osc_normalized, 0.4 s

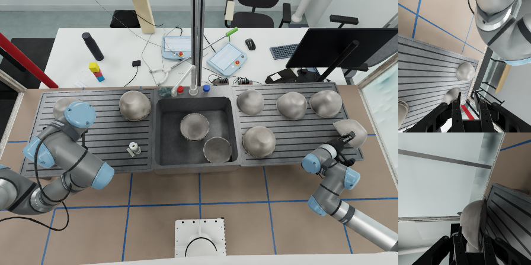R 485 -731 303, 49 -84 -22, -12 19 -98, 43. L 462 542 454, 11 65 -76, -29 75 60, 35. Camera 164 29 1186, 37 -3 -93, -3 -100 2

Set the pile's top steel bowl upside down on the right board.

[-0.026, 0.046, -0.106, 0.210, 0.117, 0.004, -0.83, 0.000, 0.000, 0.000, 0.000, 0.000, 0.000, 0.18]
